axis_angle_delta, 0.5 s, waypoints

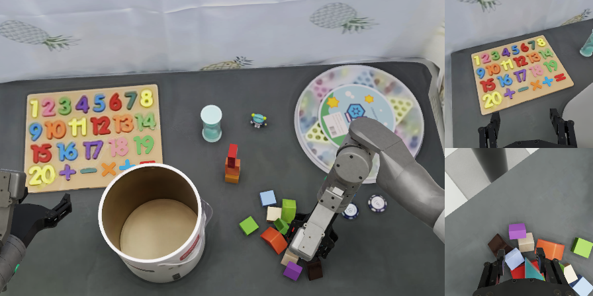R 345 -138 80, -39 30 -87, 59 81 1, 45. L 463 329 195, 77 -21 -61, -26 -96 0, 72. Camera 135 41 1149, 38 -4 -92, -10 -100 0

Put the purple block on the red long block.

right position: -3.1 2.0 -5.7; rotation: -0.33 -0.35 0.87 3.2; gripper: 4.4
